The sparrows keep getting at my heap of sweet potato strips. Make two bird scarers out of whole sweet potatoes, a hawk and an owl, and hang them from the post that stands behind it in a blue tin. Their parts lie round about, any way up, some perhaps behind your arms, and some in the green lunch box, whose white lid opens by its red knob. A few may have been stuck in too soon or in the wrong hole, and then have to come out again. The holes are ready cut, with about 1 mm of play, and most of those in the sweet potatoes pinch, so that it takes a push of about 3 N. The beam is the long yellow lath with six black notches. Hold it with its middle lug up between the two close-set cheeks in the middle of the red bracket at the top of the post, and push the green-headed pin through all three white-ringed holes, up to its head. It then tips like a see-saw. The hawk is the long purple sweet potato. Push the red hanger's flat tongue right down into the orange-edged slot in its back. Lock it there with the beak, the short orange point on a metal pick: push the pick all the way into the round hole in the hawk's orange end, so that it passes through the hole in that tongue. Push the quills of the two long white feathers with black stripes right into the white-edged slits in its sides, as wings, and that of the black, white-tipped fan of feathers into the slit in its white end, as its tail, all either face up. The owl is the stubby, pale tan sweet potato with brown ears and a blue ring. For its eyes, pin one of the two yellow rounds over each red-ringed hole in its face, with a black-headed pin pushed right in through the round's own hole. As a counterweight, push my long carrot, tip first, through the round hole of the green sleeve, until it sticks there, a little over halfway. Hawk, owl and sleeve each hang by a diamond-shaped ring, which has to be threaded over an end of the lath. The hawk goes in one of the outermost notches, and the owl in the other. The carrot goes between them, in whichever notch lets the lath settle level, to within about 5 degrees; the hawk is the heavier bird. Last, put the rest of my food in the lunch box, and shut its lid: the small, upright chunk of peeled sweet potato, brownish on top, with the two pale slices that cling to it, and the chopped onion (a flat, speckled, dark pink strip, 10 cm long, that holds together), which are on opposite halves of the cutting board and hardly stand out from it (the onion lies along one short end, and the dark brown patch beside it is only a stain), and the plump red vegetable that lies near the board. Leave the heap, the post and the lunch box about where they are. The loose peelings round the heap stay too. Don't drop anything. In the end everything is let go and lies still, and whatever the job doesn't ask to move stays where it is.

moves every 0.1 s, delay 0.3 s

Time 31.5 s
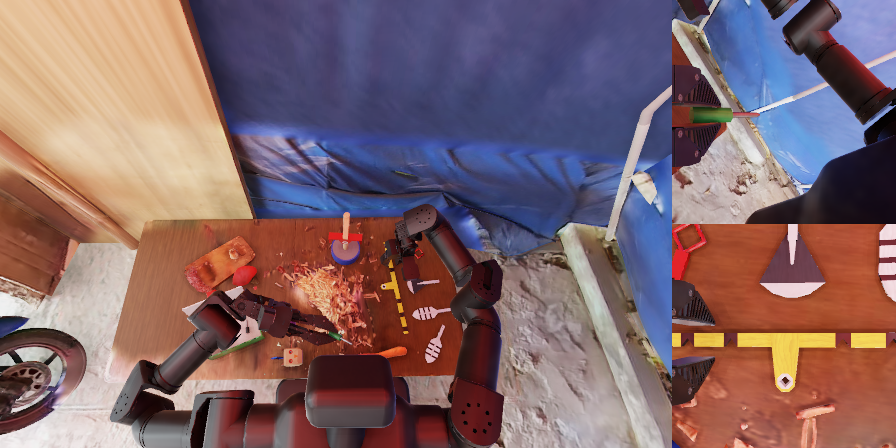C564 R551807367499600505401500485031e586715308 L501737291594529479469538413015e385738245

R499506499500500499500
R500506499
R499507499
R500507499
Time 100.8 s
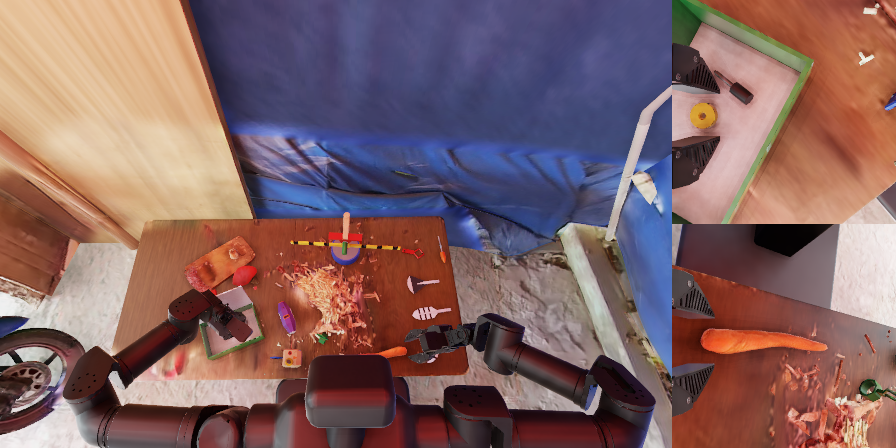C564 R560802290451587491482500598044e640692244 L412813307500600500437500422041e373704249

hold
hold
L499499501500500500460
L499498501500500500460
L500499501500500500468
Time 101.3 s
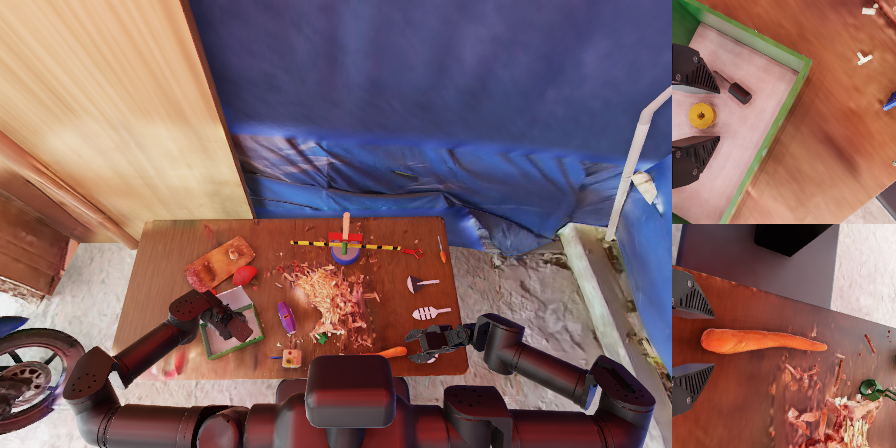C564 R560802290451587491482500598044e640692244 L412813307500600500437500422041e373704249

L500499500500500500476
L500499501500500500476
L500499501501500500476
hold
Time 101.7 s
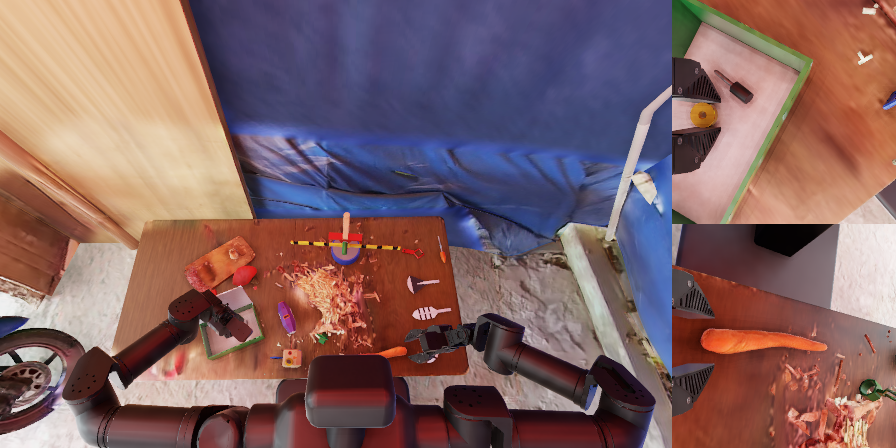C564 R560802290451587491482500598044e640692244 L411812307500600500437500422024e373703249

hold
L500499502
L500499502
hold
hold
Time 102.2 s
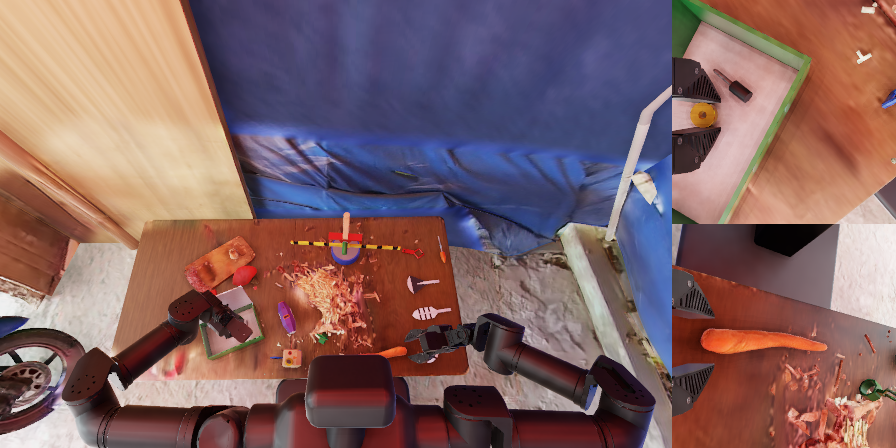C564 R560802290451587491482500598044e640692244 L411812307500600500437500422024e373703248

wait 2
L500479500
L501458500
L506460502501503499490
L510473500501506499490
L515485495500509500490
L520490493500511500490
L528494490500516500490
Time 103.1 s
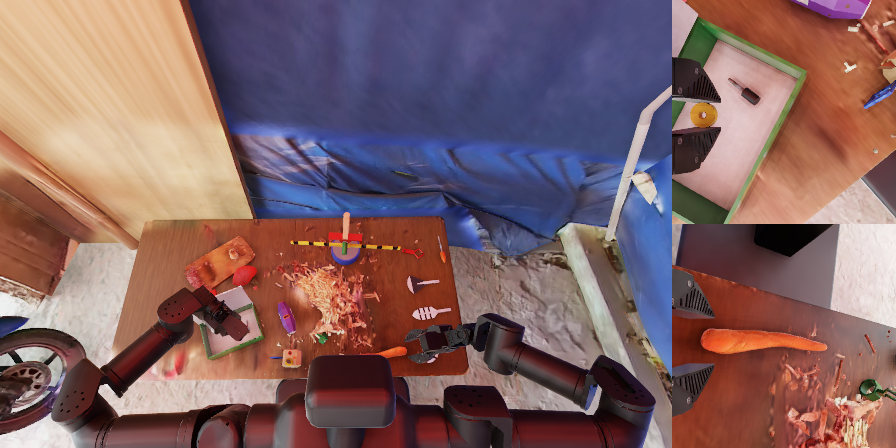C564 R560802290451587491482500598044e640692244 L412800306500600500436500423024e373703243

L533496488500519500490
L522499490499512500490
L522501488498512500490
L528500486499517500490
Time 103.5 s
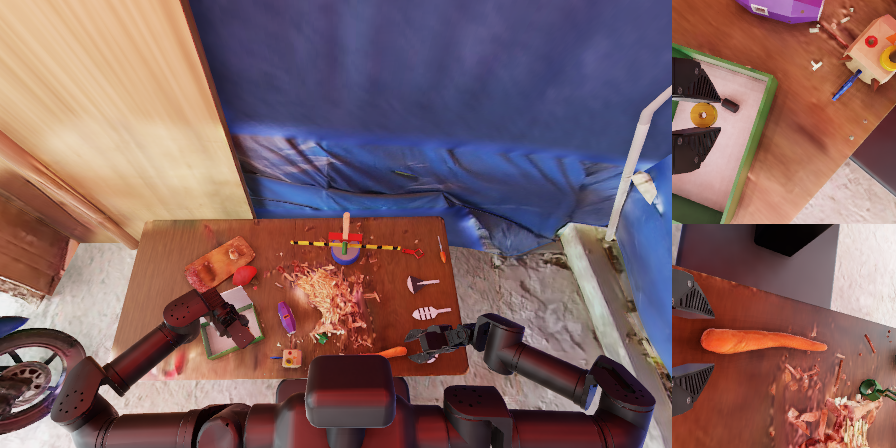C564 R560802290451587491482500598044e640692244 L421796303500600501423500436024e373703244

L522500488499513500490
L522500488499513500490
L528500486499517500490
L522500488499513500490
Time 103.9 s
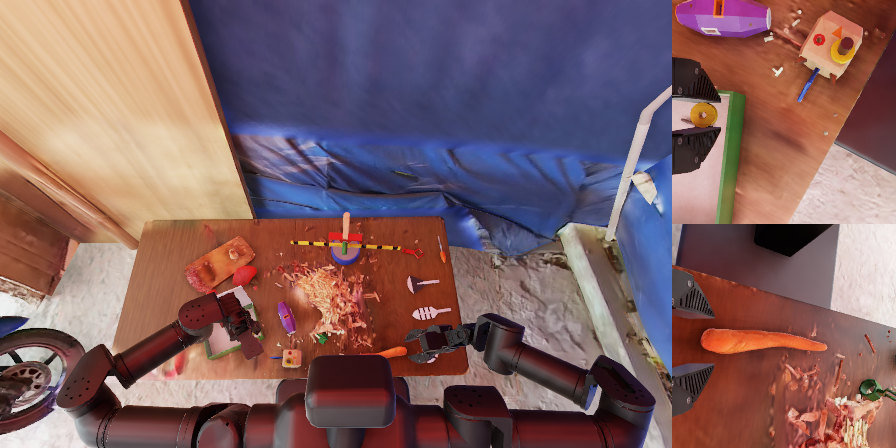C564 R560802290451587491482500598044e640692244 L431795299500600501412500452024e373702250

L522500488499513500490
L528500486499517500490
L521500488499512500490
L521500489499512500490
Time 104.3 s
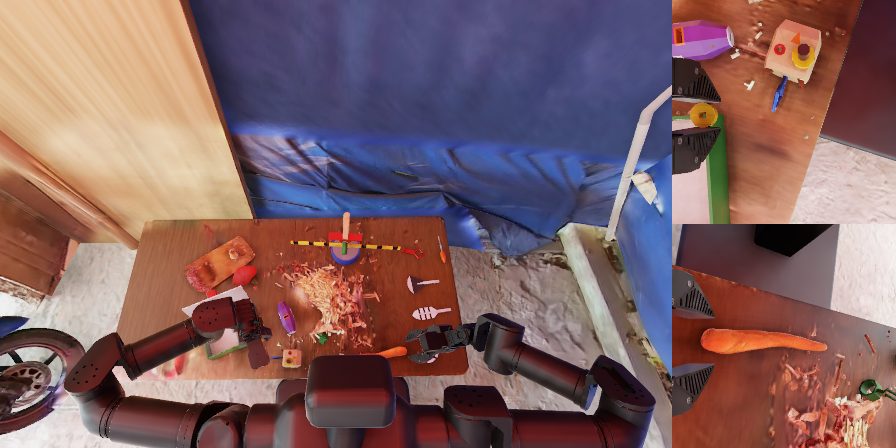C564 R560802290451587491482500598044e640692244 L439794296500600501405500469024e375701256

L527499487499516500490
L521499489499513500490e510494527
L518501491499511501490e511494525
L519501492500511501490
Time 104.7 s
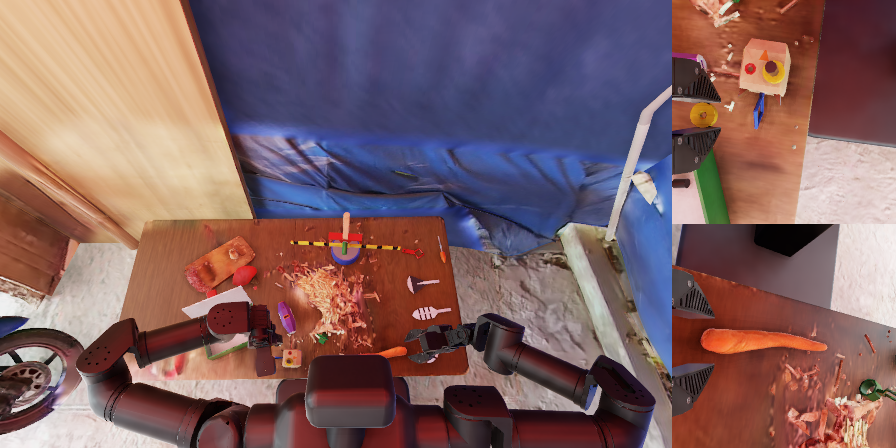C564 R560802290451587491482500598044e640692244 L449794291500600501401500488024e378700265

L519501490500511500490
L514503492499509500490
L511504494499507500490
L506504496499504500490
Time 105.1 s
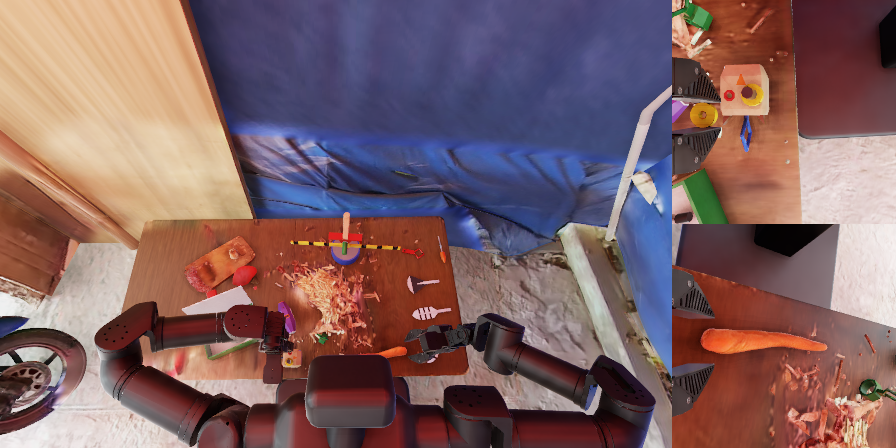C564 R560802290451587491482500598044e640692244 L457794288500600500400500505024e383699275

L502506497
L501508499
L500509498
L500509498
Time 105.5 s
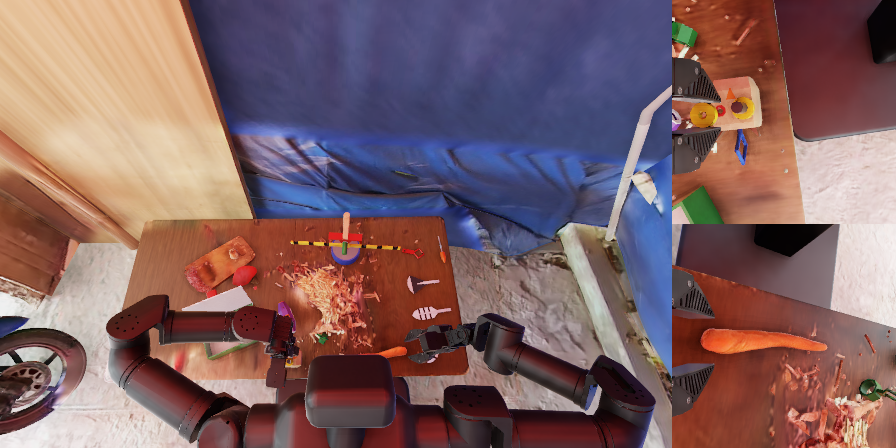C564 R560802290451587491482500598044e640692244 L461795286500600500401500513024e386699280

L500509497
L500509497
L500506497
L499503498
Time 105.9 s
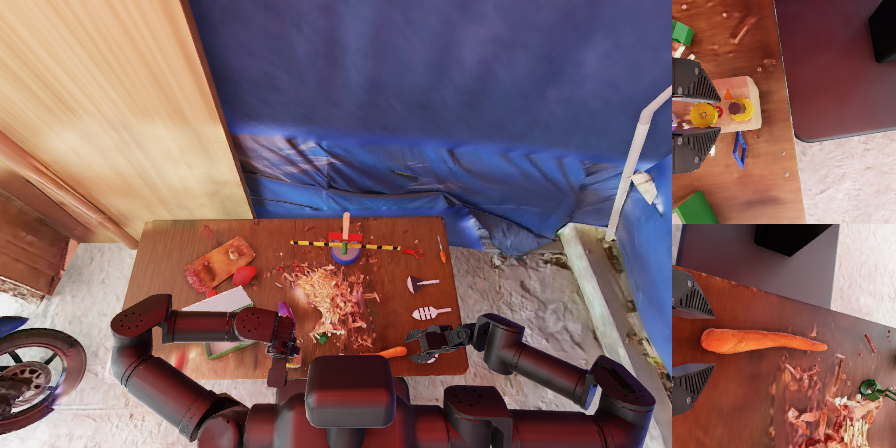C564 R560802290451587491482500598044e640692244 L461798286500600500401500513024e387700281

hold
hold
hold
hold
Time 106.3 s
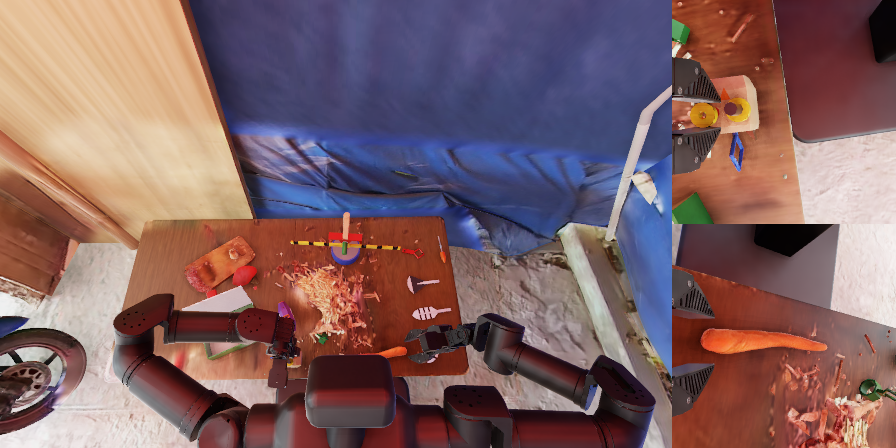C564 R560802290451587491482500598044e640692244 L461799286500600500401500513024e387701282

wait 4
L502503499
L503505498
L502504498
L501503499
L501503500
L500504500
L500503501
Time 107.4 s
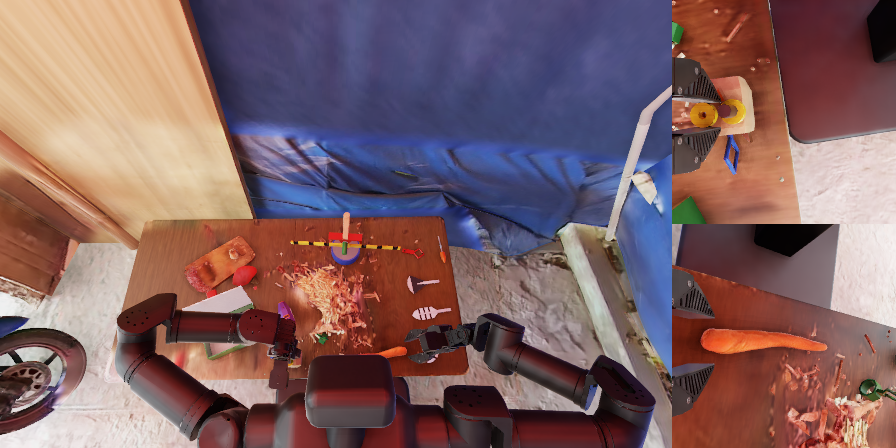C564 R560802290451587491482500598044e640692244 L462801285500600499401500513024e388702282

L500503501
L500503500
L500500500
hold
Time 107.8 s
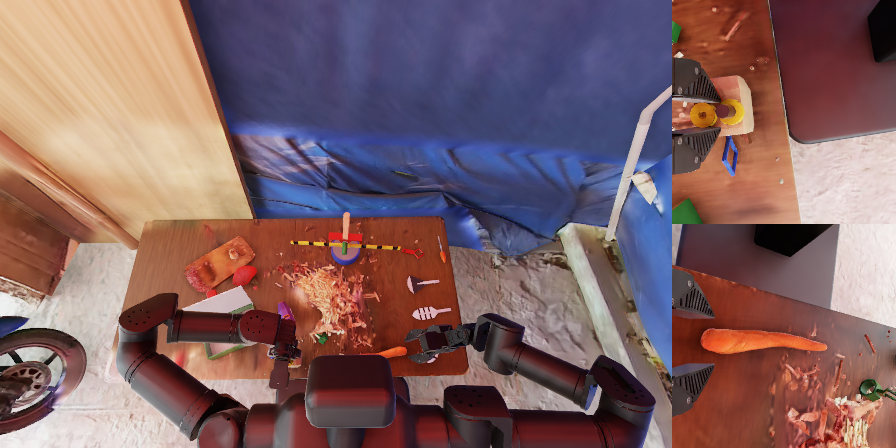C564 R560802290451587491482500598044e640692244 L462802285500600499401500513024e388702283

L500499500
L500498500
L500497500
L500498501
L500498501
L500499501
L500498503
L499498504
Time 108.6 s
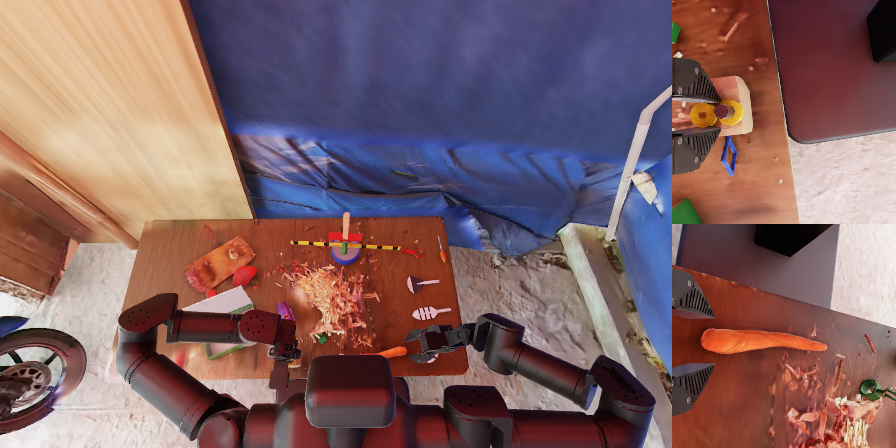C564 R560802290451587491482500598044e640692244 L462802284500600499401500513024e388702283

L500498504
L500499503
L500499502
L500499502
L500499502
L500499502
L500499502
L500499501
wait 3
L501499500500500500514
L501499500500500500511
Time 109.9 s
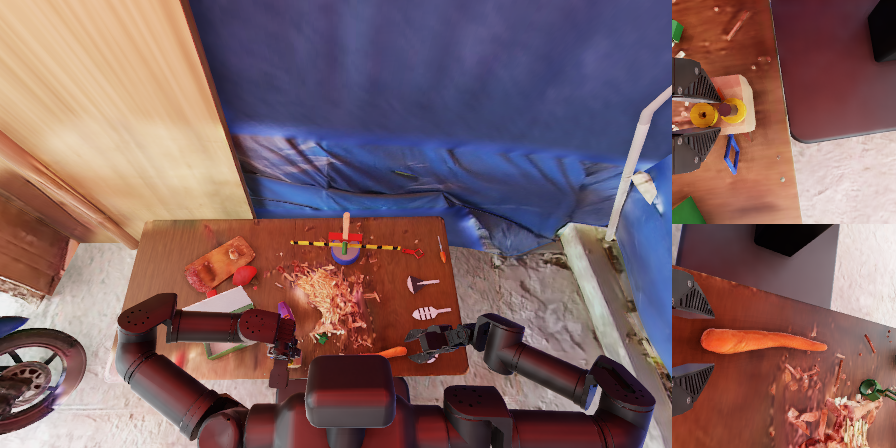C564 R560802290451587491482500598044e640692244 L461802285500600499401500513024e388702283

L500500500500500500510
hold
hold
hold
hold
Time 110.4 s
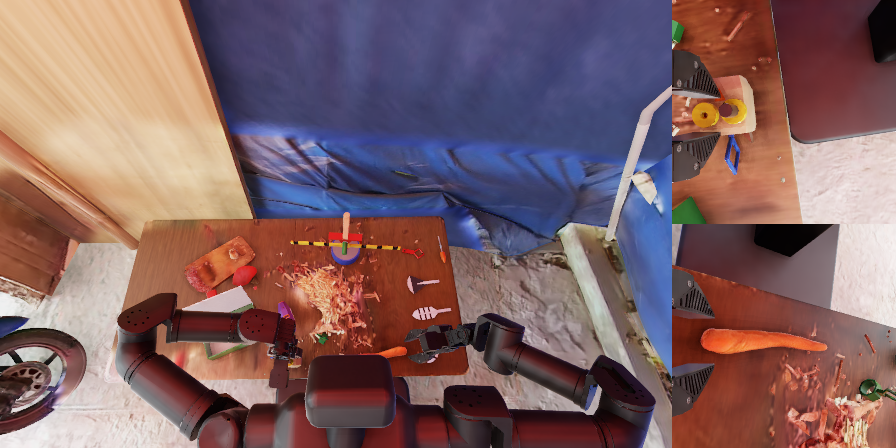C564 R560802290451587491482500598044e640692244 L461801285500600499401500513034e388702283

L499485501
L498470501
L490469507503498499487
L482475510505496498487
L474482511506494498490
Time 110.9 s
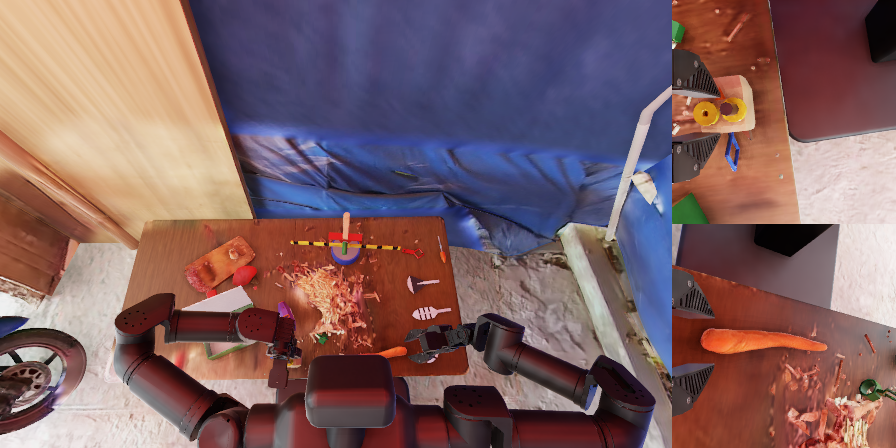C564 R560802290451587491482500598044e640692244 L461798285499600498401500512034e386701281

L470486512506494498500
L473491510505494499500
L471497511506493499500
L468501512506493498500
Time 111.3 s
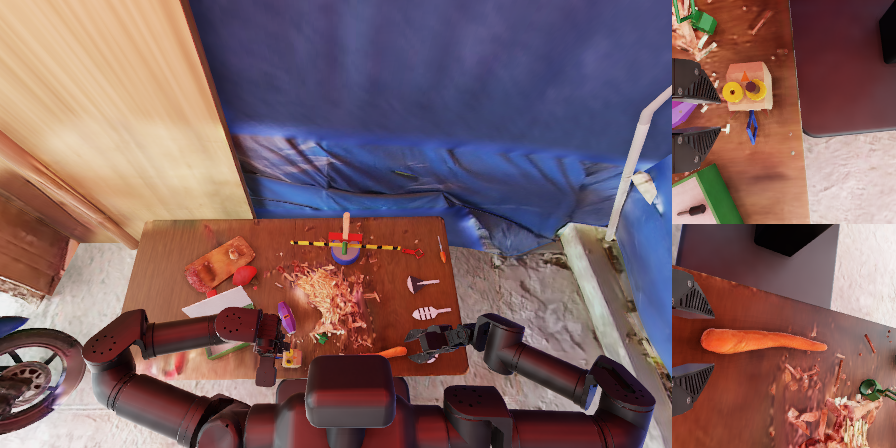C564 R560802290451587491482500598044e640692244 L453789289502600505400502507023e379698267

L467502512506493498500
L467506513506493498500
L468510513506493498500
L470511511505493498500
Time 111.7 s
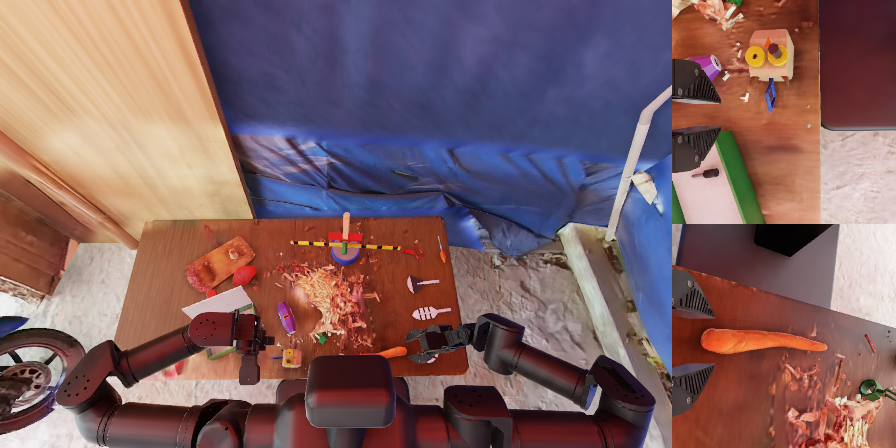C564 R560802290451587491482500598044e640692244 L441788294504599513400504498022e373701249

L483506506503496499500
L487508505502497500500
L488510505502497499500
L486512502501497499500
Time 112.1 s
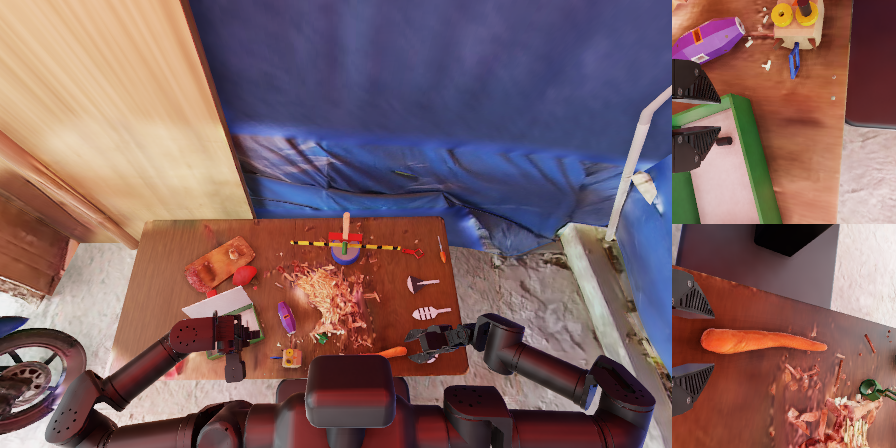C564 R560802290451587491482500598044e640692244 L430791299505598521401507490022e373705236

L489510501501498500500
L491508501501498500500
L493507500
L494506500500498499500
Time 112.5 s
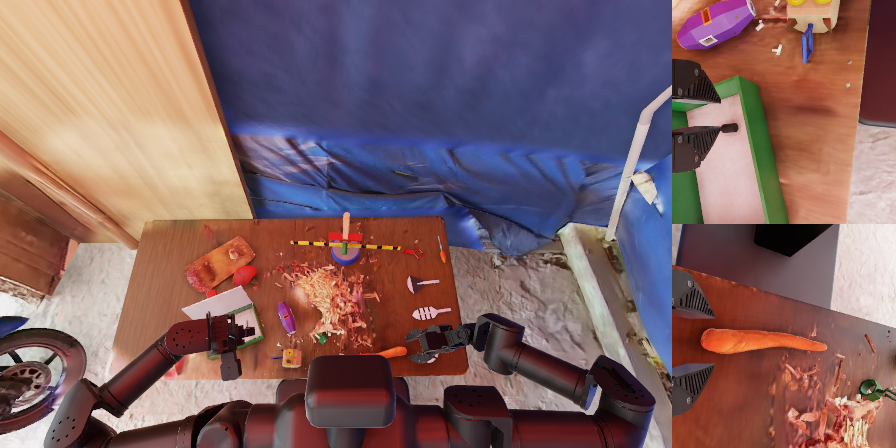C564 R560802290451587491482500598044e640692244 L425794302505597525401509487022e373705232

L494506500
L494506500501498500500
L494506500e501505494
L498504498
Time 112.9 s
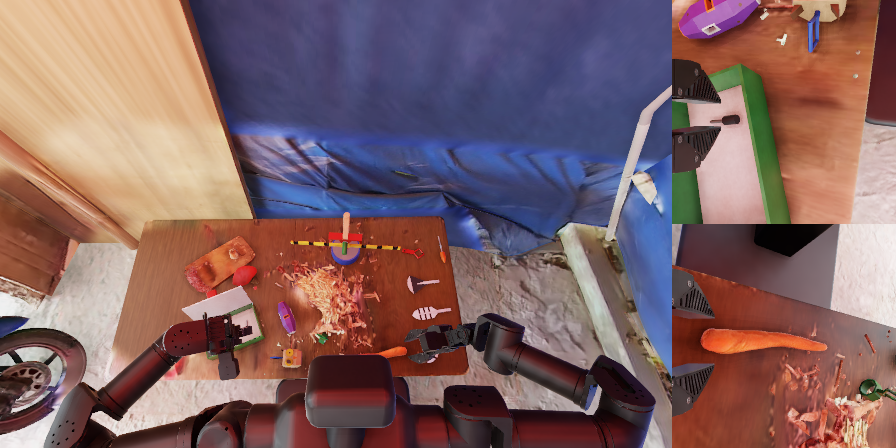C564 R560802290451587491482500598044e640692244 L422796303506596527402510485022e373706231

hold
hold
hold
hold
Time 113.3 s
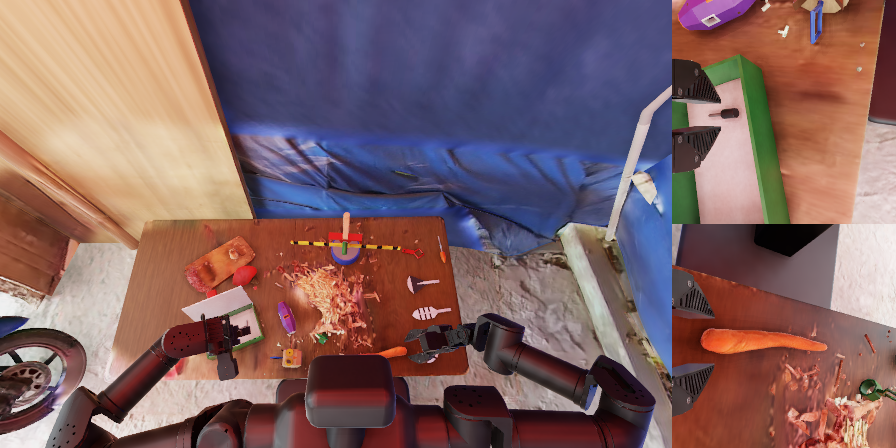C564 R560802290451587491482500598044e640692244 L421798303505596528402510484022e373707229

L500504500
L500506500499498501500
L501506499
L502507498499499502500
L503508498499499502500
L504506497499499502500
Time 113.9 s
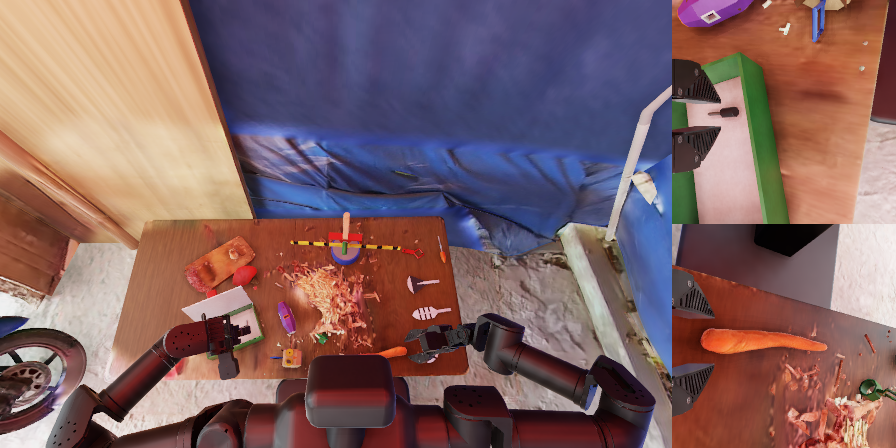C564 R560802290451587491482500598044e640692244 L420799303504596528402509482022e373707230

L502507497
L503508498499499502500
L503507498
L503506497499499501500
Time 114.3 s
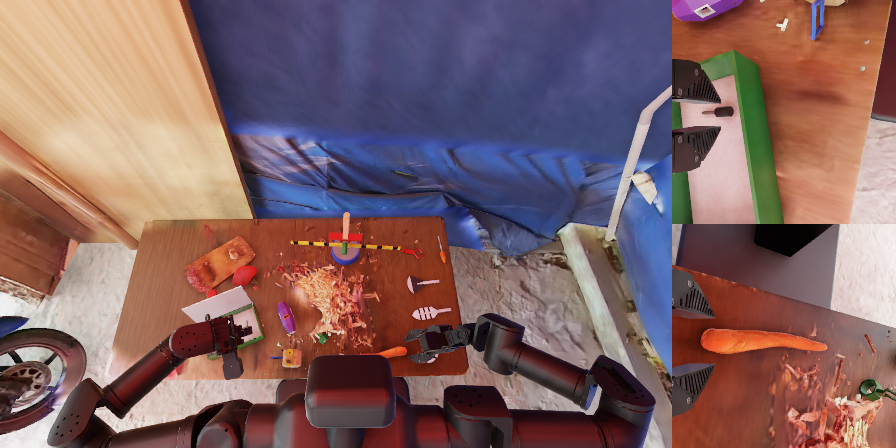C564 R560802290451587491482500598044e640692244 L421802303501596527402506481022e373707233

L502507498499498502500
L502507498
L503507498499499501500
L502507498499499501500
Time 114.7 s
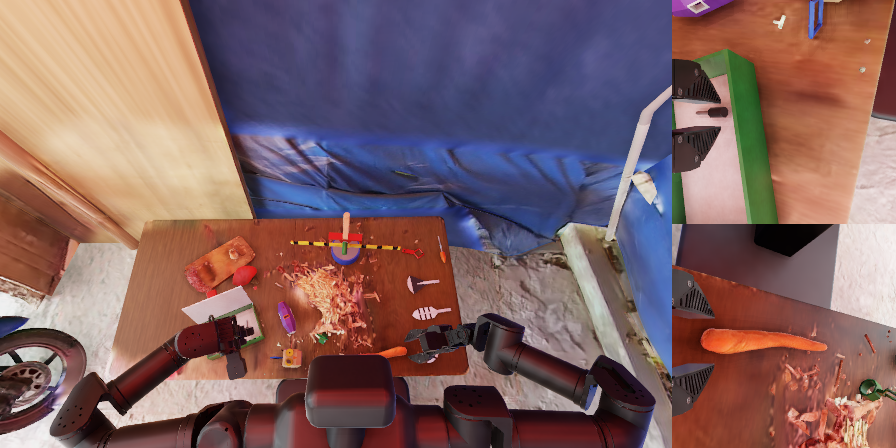C564 R560802290451587491482500598044e640692244 L421804303498596527402504478022e373706236

L502506498
L501507499499500501500
L500508500
L500506500499499501500
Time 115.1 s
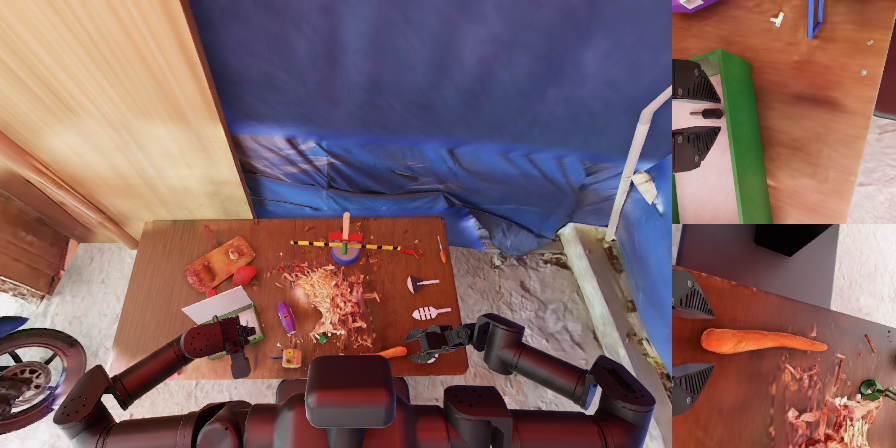C564 R560802290451587491482500598044e640692244 L422806303496596526403502477022e373705239

L500506500
L500507500
L500507500
L500505499
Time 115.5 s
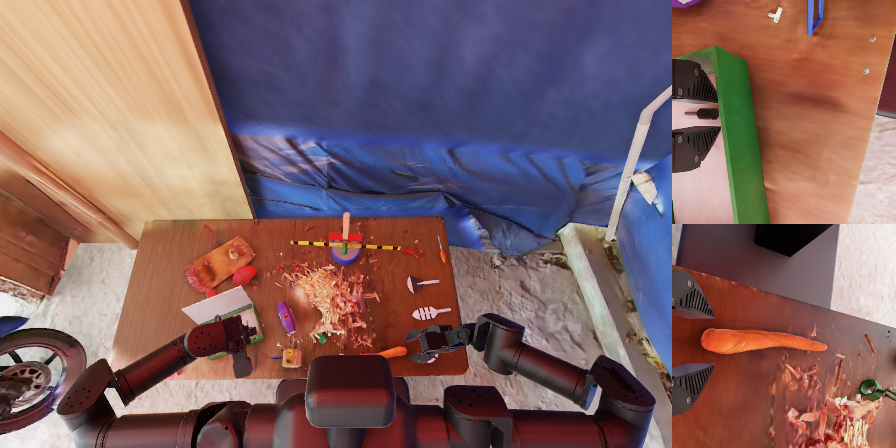C564 R560802290451587491482500598044e640692244 L422808303494596526403500476022e373705242

L500504499
L500504499
L500504499
L501504499
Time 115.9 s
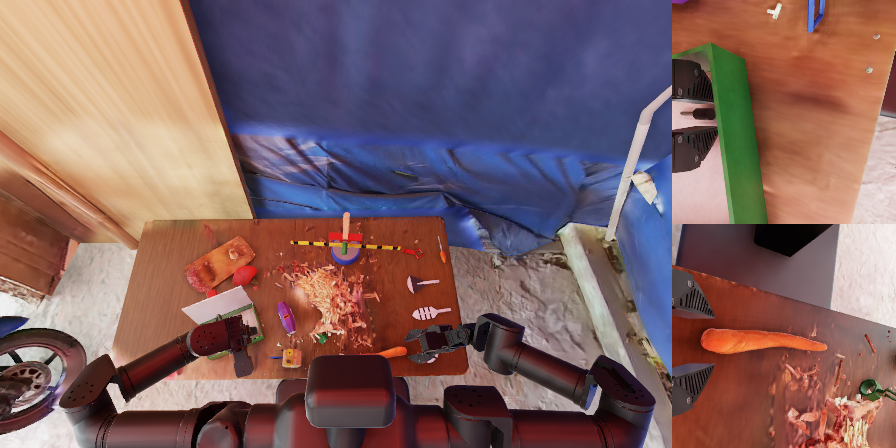C564 R560802290451587491482500598044e640692244 L422810304494597525403500476022e373704244

L501503499
L500500500
L500500500
hold
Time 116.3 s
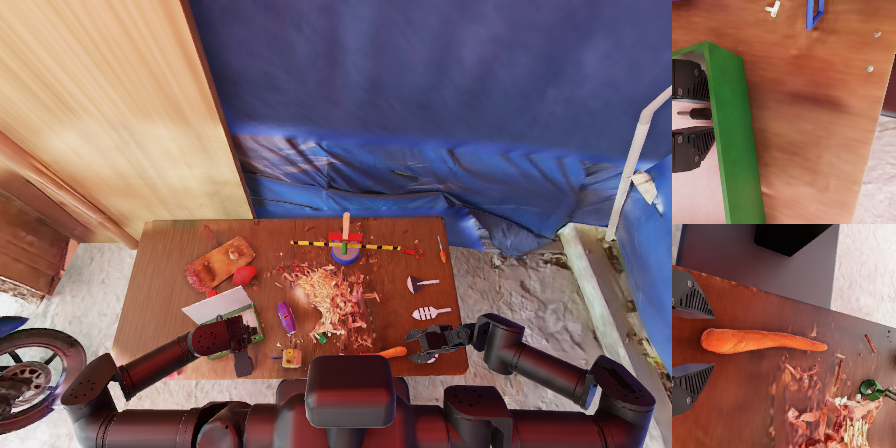C564 R560802290451587491482500598044e640692244 L422811304494597525403500476022e373704245

hold
hold
L500500500500500500477
L500500500500500500478
L501500500500500500485
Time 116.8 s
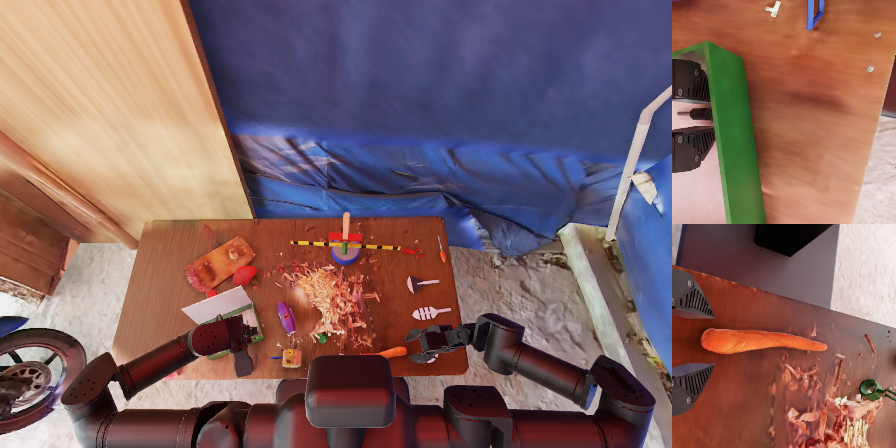C564 R560802290451587491482500598044e640692244 L422811304494597525403500476022e373704245

L501500500500500500489
L501500499500500500489
L501500499500500500489
hold
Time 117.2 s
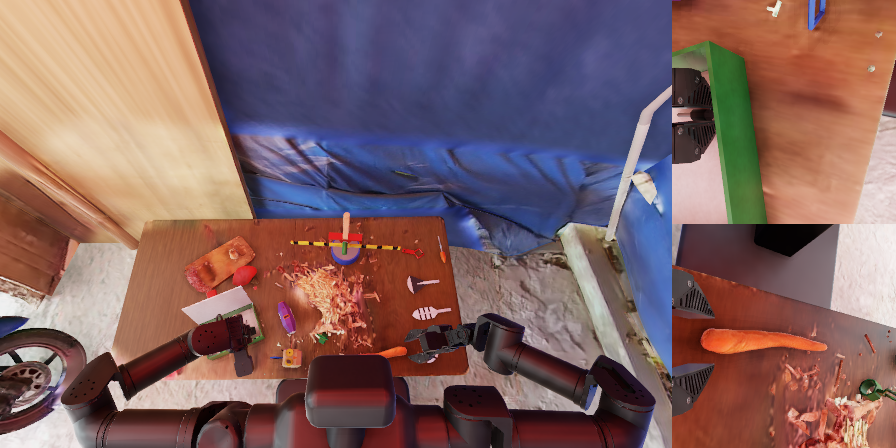C564 R560802290451587491482500598044e640692244 L422811304494597525403500476011e373704244

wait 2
L501478499
L501455499500499499490
L506452504500496495490
L509462503498492492490
L511474500496490489490
L512480499496489488490
L510484498495487488490
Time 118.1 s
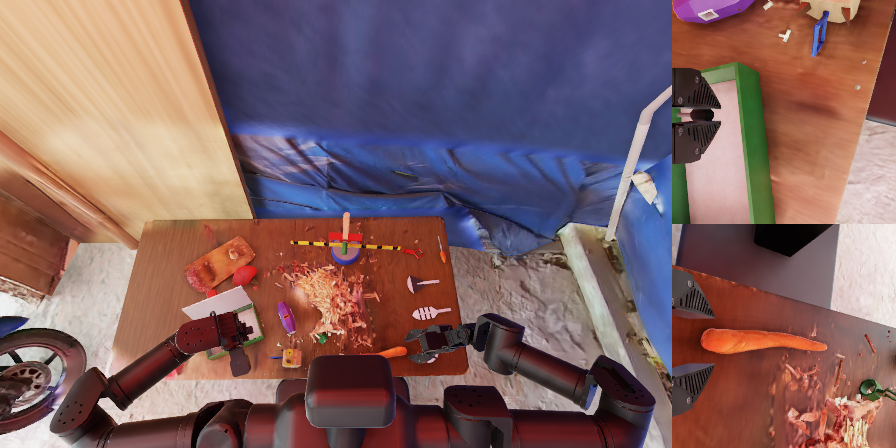C564 R560802290451587491482500598044e640692244 L423797302497598521404503471011e373706237

L511485498495487488490
L511486498495487488490
L511487497494487488490
L511489497494487488490
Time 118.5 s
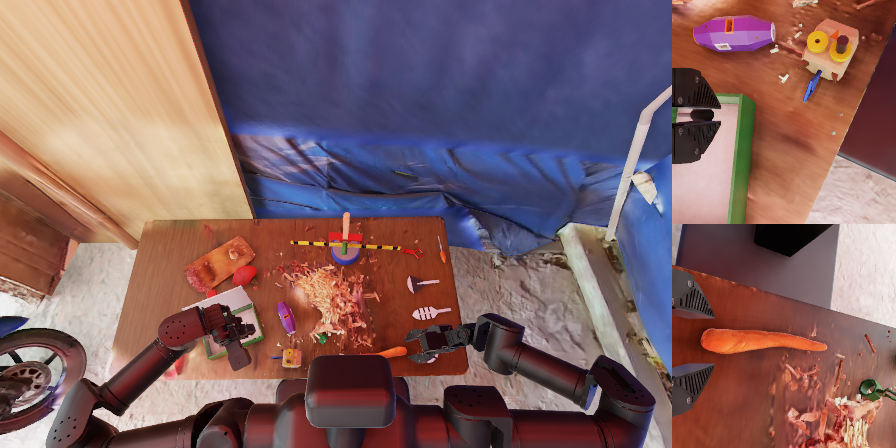C564 R560802290451587491482500598044e640692244 L429790300511598513412516455011e373707232

L511491498495487487490
L512492497494487487490
L512493497494486487490
L512494496494486487490
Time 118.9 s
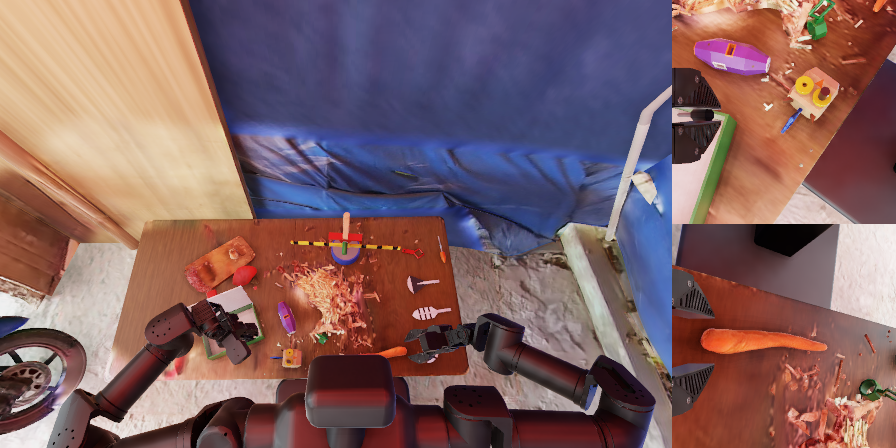C564 R560802290451587491482500598044e640692244 L434785298527596507425525438011e374709228

L512494495494487487490
L512495495494487488490
L513496494493487487490
L514497494493487487490
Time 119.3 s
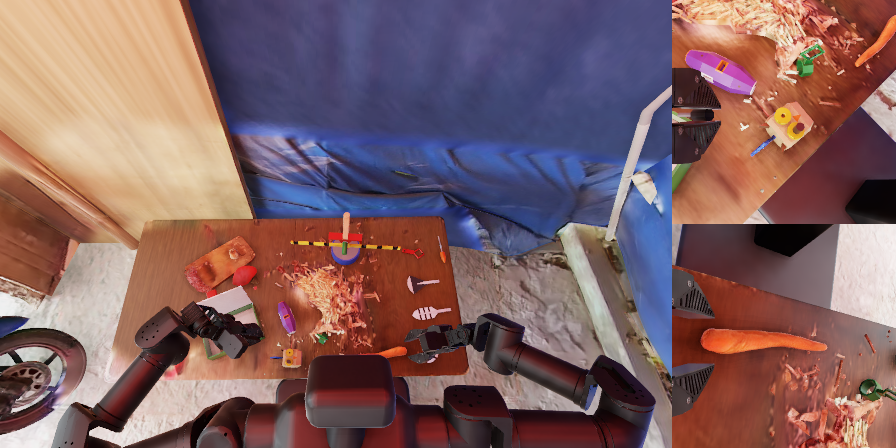C564 R560802290451587491482500598044e640692244 L440782296543590505444531423011e375711223

L513498494493487487490e509511482
L513498494493487487490e510512481
L514497495494487487490
L513498496494487487490
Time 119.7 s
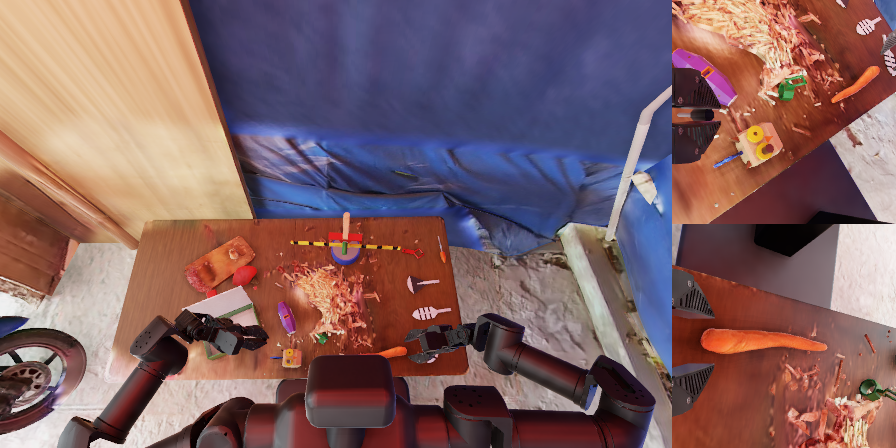C564 R560802290451587491482500598044e640692244 L445780293558582506465531411011e377713216

L513499494493487487490
L513501494493487487490
L513502494493488487490
L513504493493488487490
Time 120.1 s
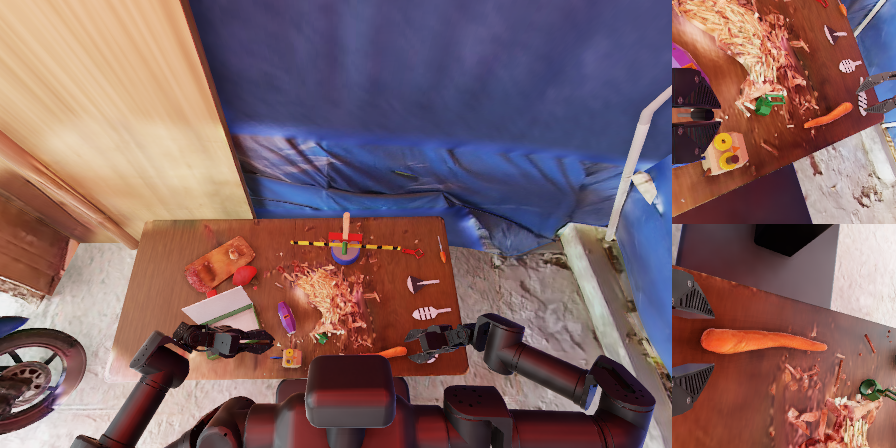C564 R560802290451587491482500598044e640692244 L451779291570570510488526404011e381717209

L513506494493487487490
L513507493493487487490
L513507493493487487490
L511508494494489488490
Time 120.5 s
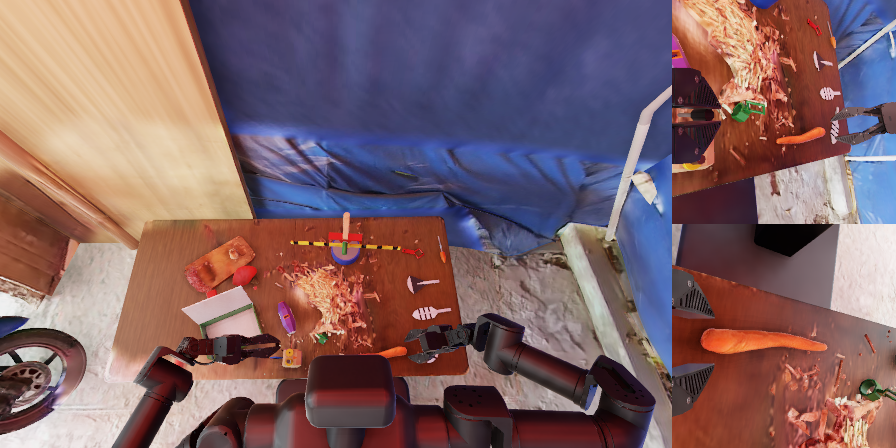C564 R560802290451587491482500598044e640692244 L456779289580558517509517402011e385720202

L510508495494490490490
L505505498497494494490
L503506499499498498490
L501507500500499499490
